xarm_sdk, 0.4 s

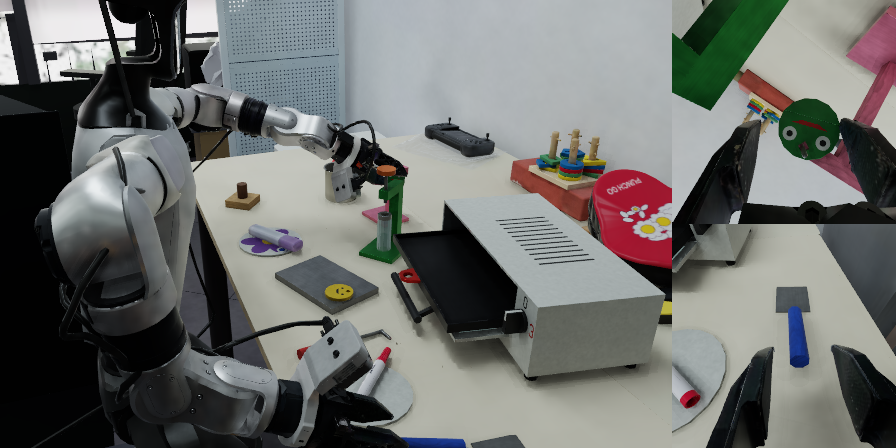R 189 -352 69, 90 -7 -43, -7 -100 1, 39. L 441 205 106, 82 -5 -56, -29 81 -50, 55. Camera -17 -776 510, 30 85 -42, 94 -33 0
right.set_servo_cartesian([189.5, -351.7, 69.5, 179.0, -64.4, -3.2])
right.set_gripper_position(402)
left.set_servo_cartesian([441.1, 205.2, 105.6, -138.4, 40.9, -130.1])
left.set_gripper_position(566)

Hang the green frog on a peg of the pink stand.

right.set_servo_cartesian([189.5, -351.8, 69.5, 178.9, -64.4, -3.1])
right.set_gripper_position(413)
left.set_servo_cartesian([433.4, 204.6, 106.8, -138.5, 41.0, -129.8])
left.set_gripper_position(577)
